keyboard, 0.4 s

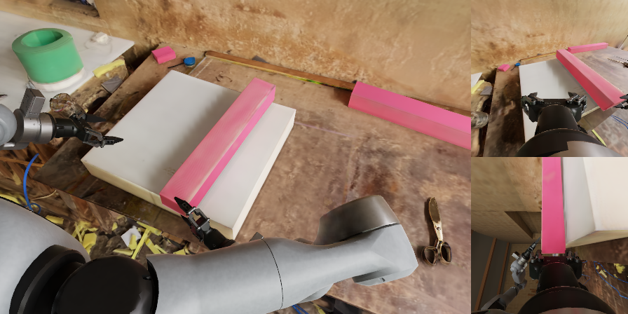R -155 747 411, -71 -1 70, 0 100 1, 67. L -351 657 610, 59 61 53, 67 0 -74, 102. Camera 883, 0 79 61, 100 0 0

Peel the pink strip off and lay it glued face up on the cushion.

R> f9 k1 x40
